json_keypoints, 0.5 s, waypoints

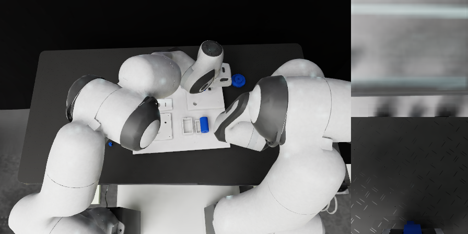R 339 -314 24, 0 0 -100, 9 -100 0, 11. L 521 -167 35, 0 0 -100, 2 -100 0, 34. Camera 15 -39 1057, 35 0 -94, -4 -100 -1
{"right": {"points": [338.4, -314.9, 143.8, 337.3, -299.0, 23.9, 340.2, -329.9, 23.8]}, "left": {"points": [521.3, -167.0, 154.9, 521.5, -193.9, 34.8, 520.6, -139.9, 34.9]}}

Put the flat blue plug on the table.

{"right": {"points": [338.5, -314.9, 143.9, 336.4, -289.5, 24.0, 341.0, -339.3, 23.8]}, "left": {"points": [520.2, -166.4, 154.9, 519.9, -176.1, 34.9, 519.5, -156.1, 34.9]}}
